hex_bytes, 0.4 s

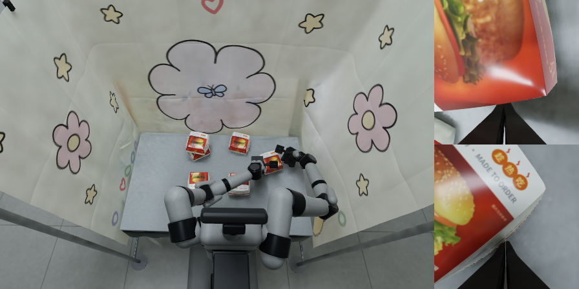R 389 1288 654, -34 90 27, 39 -13 91, 1. L 246 1295 607, 24 92 30, -1 31 -95, 0. Camera 1326, 0 86 51, 100 0 0

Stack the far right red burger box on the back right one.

8138157C3800800800FC47F87FC7CC800800800FBC
